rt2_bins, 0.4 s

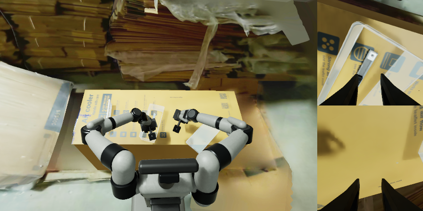R 473 -140 116, 37 -2 -93, 38 92 13, 28. L 394 67 90, 0 -8 -100, -27 96 -8, 29. Camera -155 47 1221, 55 -3 -83, -2 -100 2

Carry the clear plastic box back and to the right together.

0 129 162 126 123 120 141 163 118 131 129 122 128 183 170
